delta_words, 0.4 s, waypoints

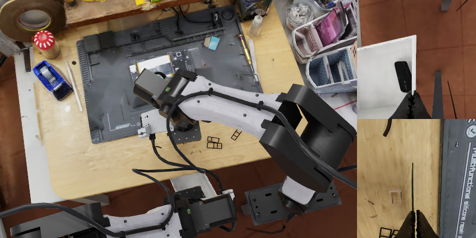R -22 827 220, 1 100 0, -16 0 99, 5. L 7 898 47, 14 96 23, 25 19 -95, 3. Camera 868, -4 96 29, 100 5 0

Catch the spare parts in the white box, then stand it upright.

R right 1 up 1 away 1 tipaway 0 close 4 L right 4 away 4 tipnear 1 cw 1 close 2
